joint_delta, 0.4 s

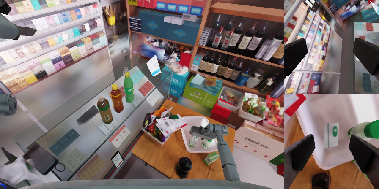R joints -81 88 104 -69 -3 57 7, 532 -425 167, 33 -13 -94, -34 -94 1, 66. L joints 9 70 -75 -110 155 -121 -157, 531 419 978, 89 2 -45, -30 -70 -64, 88. Base. Camera 24 0 1125, 71 0 -70, -1 -100 0

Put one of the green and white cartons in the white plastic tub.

R477507500378503596495522 B500500500
